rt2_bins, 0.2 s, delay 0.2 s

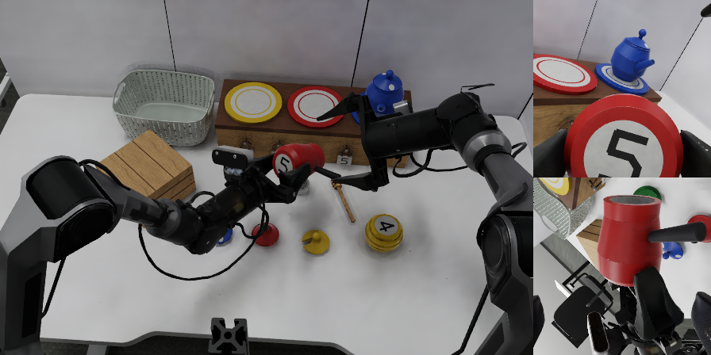R 371 -121 230, 23 76 -61, -69 -32 -65, 99. L 382 -46 164, 76 -63 -12, -55 -74 38, 70. Camera -205 -59 891, 61 5 -79, 9 -100 0

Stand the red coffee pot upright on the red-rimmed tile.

0 128 128 128 127 128 129 0 128 128 128 128 128 128 183
